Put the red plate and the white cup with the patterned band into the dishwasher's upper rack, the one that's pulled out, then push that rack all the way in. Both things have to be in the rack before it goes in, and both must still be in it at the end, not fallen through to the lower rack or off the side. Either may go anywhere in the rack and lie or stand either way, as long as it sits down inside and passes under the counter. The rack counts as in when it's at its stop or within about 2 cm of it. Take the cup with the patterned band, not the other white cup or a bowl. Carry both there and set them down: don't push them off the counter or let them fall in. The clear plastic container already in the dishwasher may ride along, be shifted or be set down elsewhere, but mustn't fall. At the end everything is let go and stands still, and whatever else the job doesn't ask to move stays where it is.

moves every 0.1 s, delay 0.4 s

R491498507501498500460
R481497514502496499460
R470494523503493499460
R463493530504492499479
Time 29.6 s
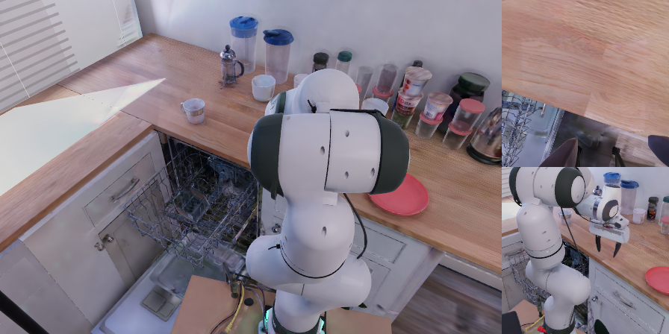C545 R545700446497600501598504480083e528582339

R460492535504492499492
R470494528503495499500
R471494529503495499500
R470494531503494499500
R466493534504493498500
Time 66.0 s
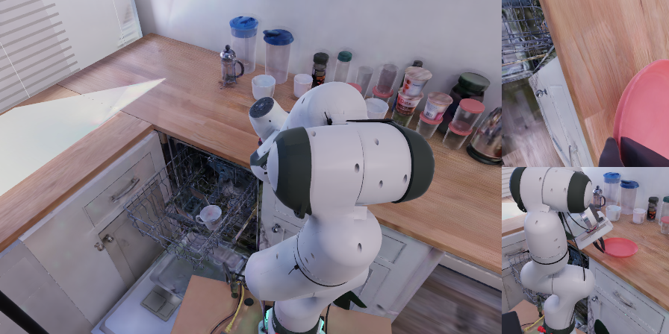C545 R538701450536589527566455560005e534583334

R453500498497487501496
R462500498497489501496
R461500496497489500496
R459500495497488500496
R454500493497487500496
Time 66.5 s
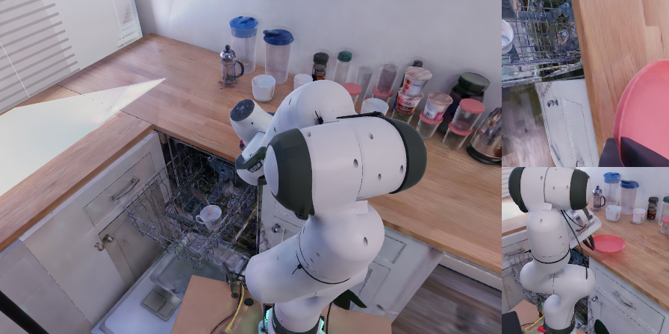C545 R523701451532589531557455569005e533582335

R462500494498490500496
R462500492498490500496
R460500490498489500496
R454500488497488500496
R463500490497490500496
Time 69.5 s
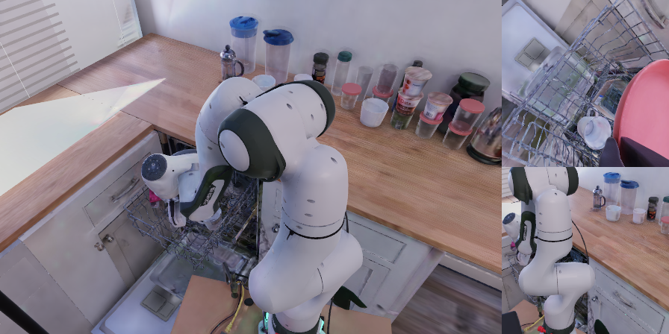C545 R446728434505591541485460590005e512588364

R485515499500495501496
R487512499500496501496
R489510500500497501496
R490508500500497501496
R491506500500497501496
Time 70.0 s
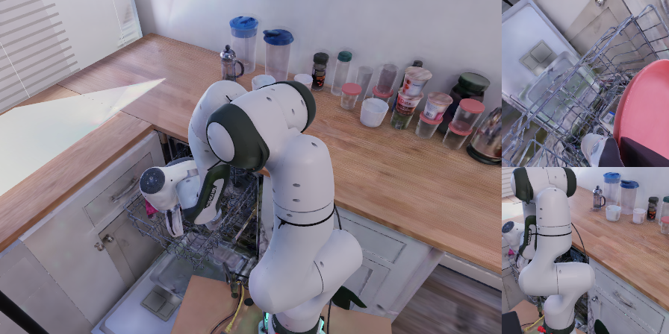C545 R440738432501591541476461589005e507594373

R491506499500497501496
R492506499500497501496
R492504499
R494502499
R495500500
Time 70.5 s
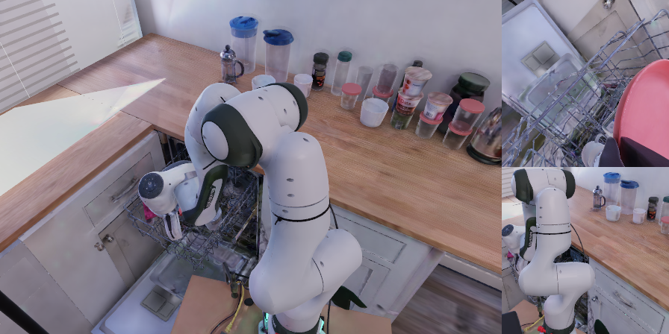C545 R438743432500592540473461588005e504596377

R496498500
R496497500
R497497500
R497497499
R497497499
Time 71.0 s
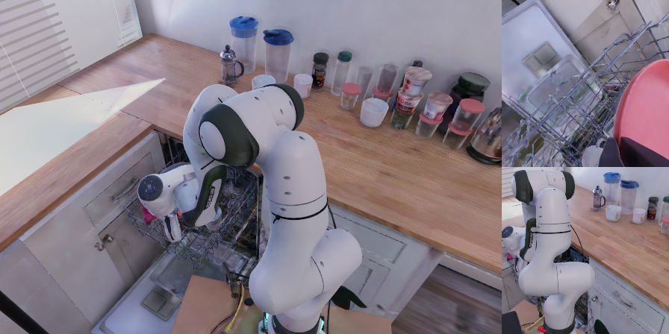C545 R437745432500592540471462588005e503598378

R497497499
R497497499
R497497499
R497497499
R498497500
R499497500
R500498501
R501498500
R501498500
R501498500
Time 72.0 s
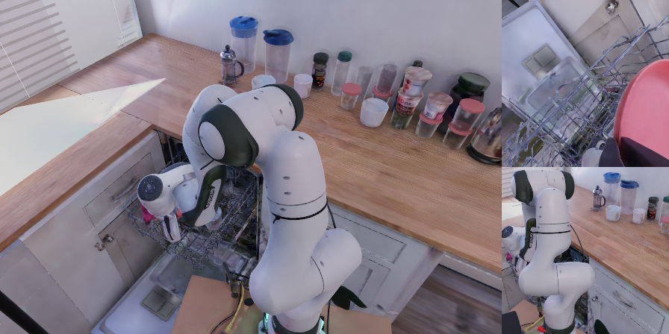C545 R436745431498592540471461588005e503598378

R501498500
R501498500
R500498500
R500498500
R500498500
R500507500
R500516501
R500524501
R499531501
R498533501
R497531501
R496524501
R495520501
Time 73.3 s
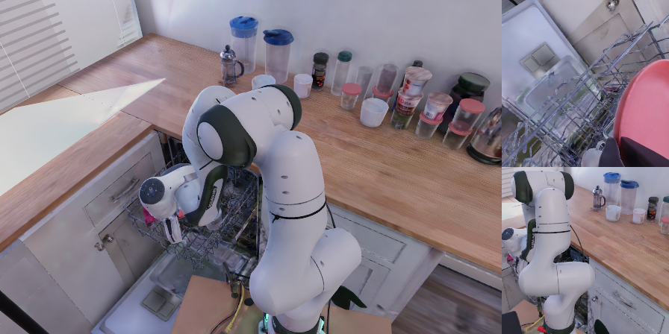C545 R436747432498591541471460587005e501599380

R495516501
R496515501
R497514501
R497512501
R497512501
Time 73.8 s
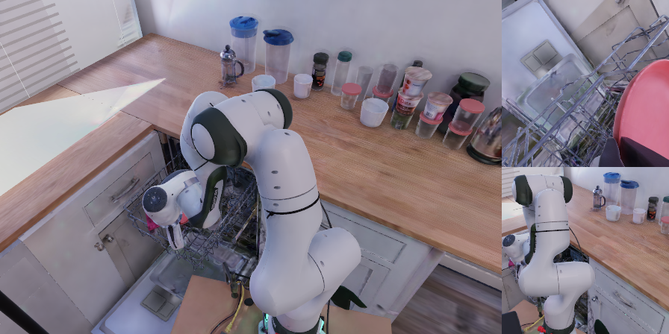C545 R437756432499591541471461587005e498604385

R497512500
R498511500
R498508500
R498506500
R498504501500500500525
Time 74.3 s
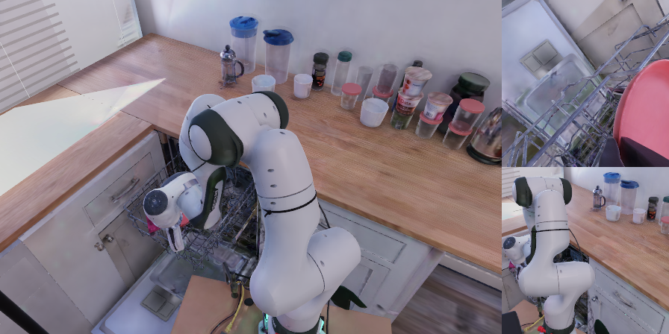C545 R436759432498591541471461587005e496607386

R498504501500500500525
R498504500500500500517
R499504500
R499504499
R499504499
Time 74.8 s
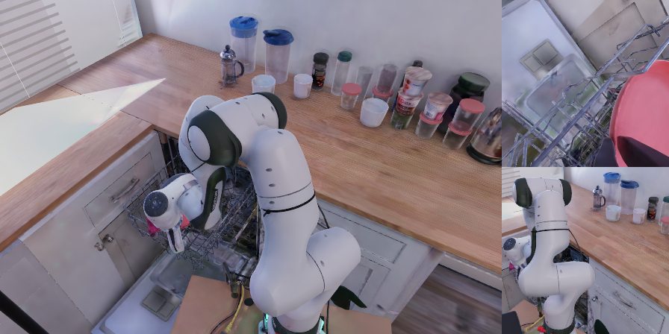C545 R436761432498591540471461587019e496608387

R499504499
R500504499
R500504499
R500504499
R500504499
R500504500
R500504500
R499503500
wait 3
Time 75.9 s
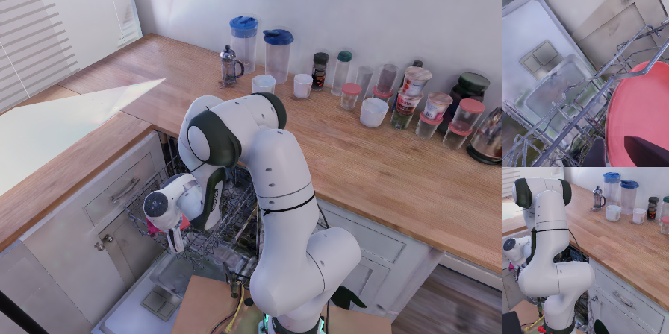C545 R436761432498591540471461587028e496608387

hold
R501491496
R502480491
R504465485
R506450478499499499500
R508438478497492495500
R509431480495485491500
R503442474494480489500
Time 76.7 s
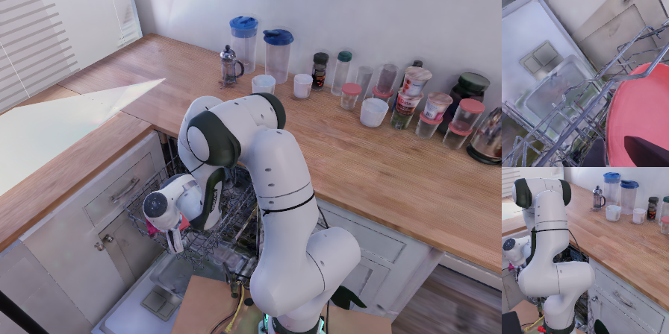C545 R435761432498591541471461587028e496607386

R498457467493478487500
R501475471495483489500
R497491467494484488500
R493501466494483488500
R494504470494485489500
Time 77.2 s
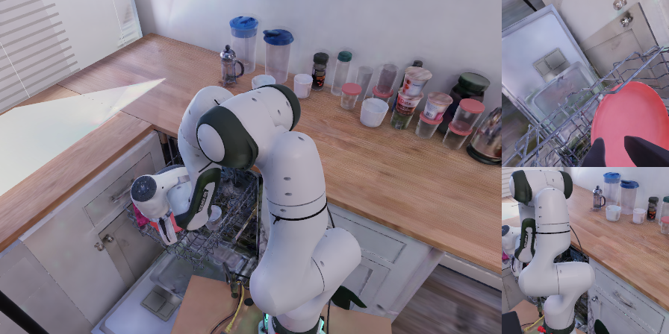C545 R431743426497593536459466584028e502597377

R493518476493483488500
R492531483492481487500
R494531489493484489500
R494539494492485489500
R495543499493484489500
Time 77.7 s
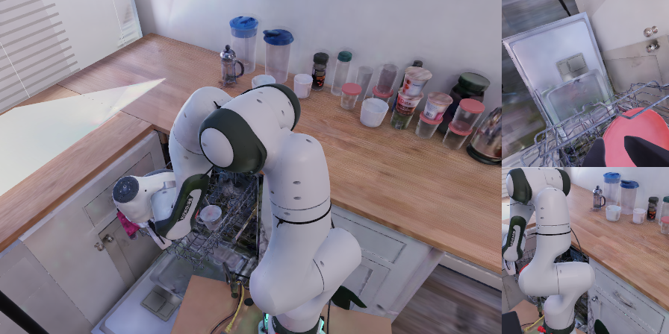C545 R425739414501595531439476575028e502595373

R496540502494485490500
R497541506495485490500
R499541509495485490500
R504531517499488491500
R509521525502491492500
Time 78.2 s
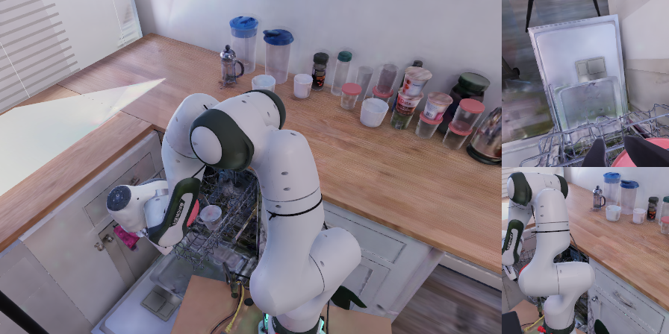C545 R424751410507597525423489563028e496602380

R515510531505494492500
R518502535507496492500
R521498539508497492500
R525496543510497492500
R528496549511498491500
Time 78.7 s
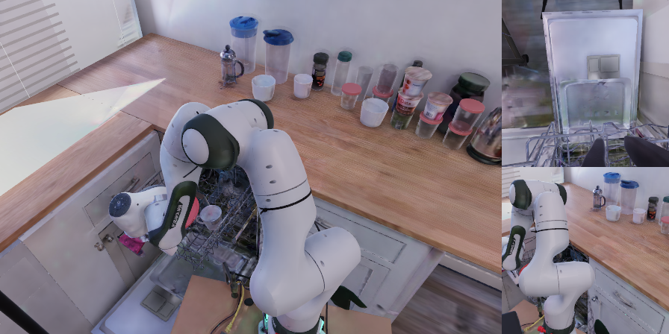C545 R425763415513596524416498554028e491611388

R530496552511499491500
R531495553512500491500
R530495553512500492500
R524495542510501493500
R524495541510501493500
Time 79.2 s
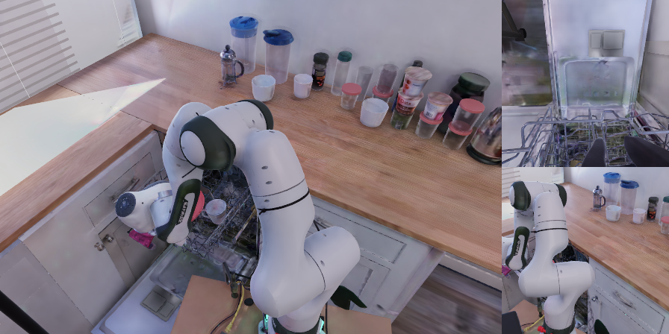C545 R432765427518592533414499550028e490613388

R524495542510501493500
R527495546511500492500
R523496540509500493500
R525496542510501493500
R526496543510501492500
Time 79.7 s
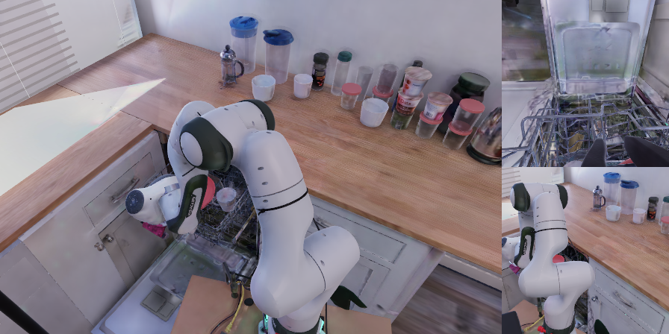C545 R441764443525586544414499550028e490614390

R527495546511501492500
R523496539510501493500
R524496541510501493500
R526496543510501492500
R528496546511501492500
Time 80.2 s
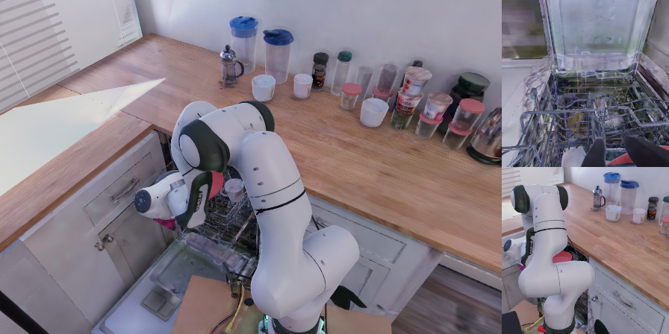C545 R448764456530579553413499550028e490617392

R524496540509501493500
R525496541510501493500
R526496542510501493500
R528496546511501492500
R524497539509501493500
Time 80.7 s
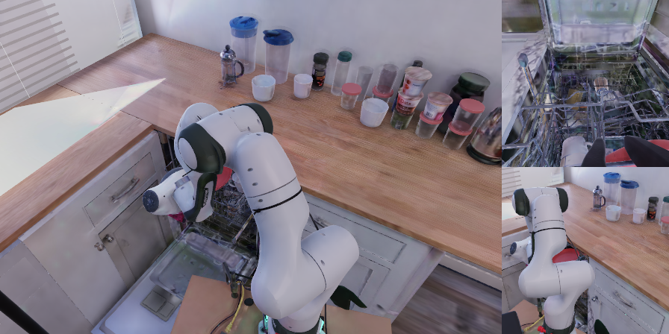C545 R456764470535570562413499550028e489620394

R525497541510501493500
R526497542510501493500
R528497545511501492500
R529498548511501492500
R530498549512501492500
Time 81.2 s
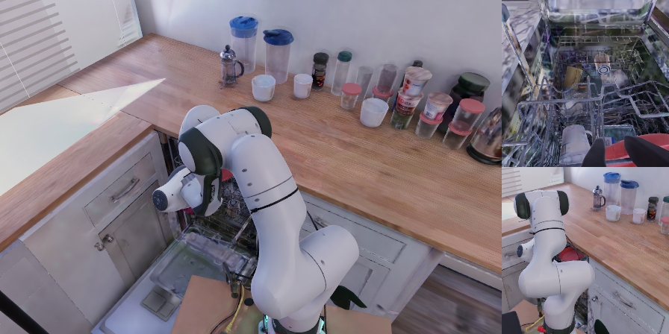C545 R464763483539561569413499550028e488625397

R525498540509502493500
R523498536507502495500
R522499534506502496500
R520499530504501497500
R519500527502501497500
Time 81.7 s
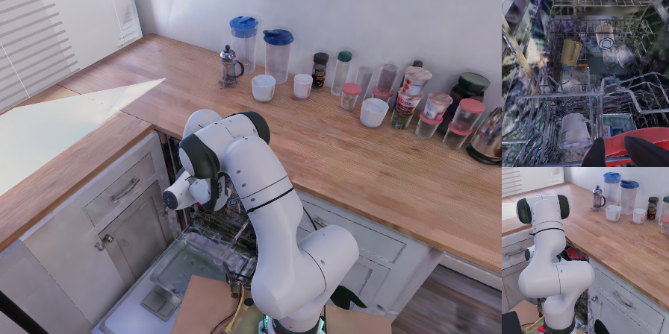C545 R472763498543549576413499549028e487631400

R516501520
R514501515
R511502510
R510502507
R506503499
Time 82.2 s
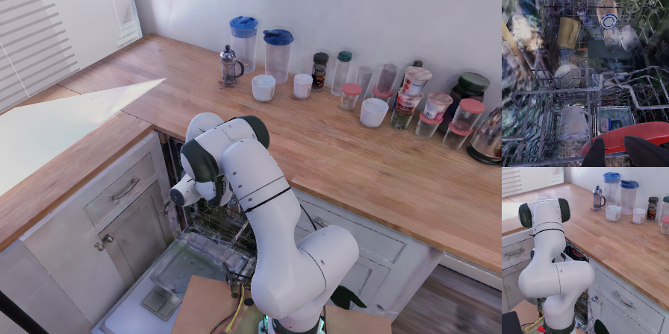C545 R477762508544542579413499549028e487636402

R502503492
R495501480498501499540
R487500467498501499540
R490500467499502499540
R491496461499503499522
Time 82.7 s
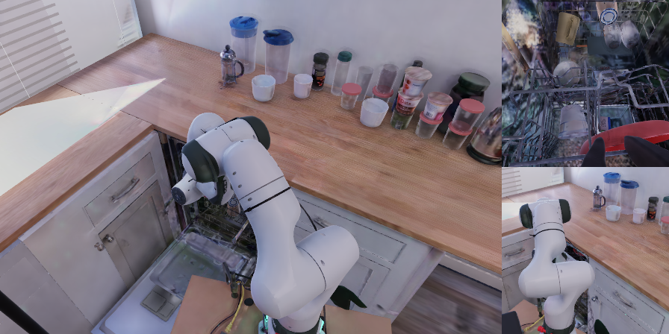C545 R478762510544542579413499549028e487637403

R495493460498504499509
R498491460498505499500
R500490462497505500500
R504491468497505500500
R506492471497505499500
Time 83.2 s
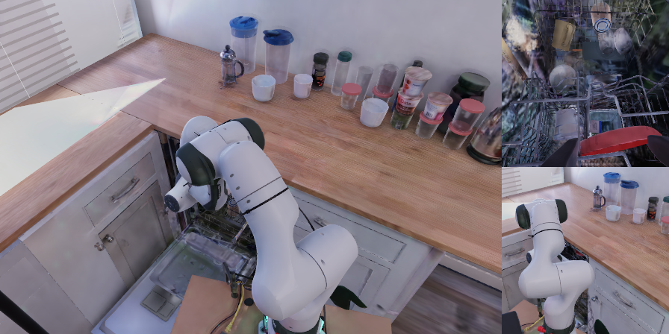C545 R471763503542541581412499547082e484636400

R508493474498505499500
R509494476498505499500
R508495476498505499500
R508495477497505499500
R508494478497505499500
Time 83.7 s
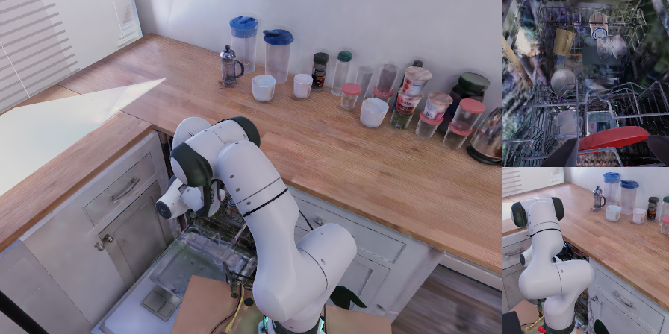C545 R466761495542541581412499547083e482633397

R508494478497505499500
R510494481498504499500
R511495483498504499500
R512495485498504499500
R512495486498505499500
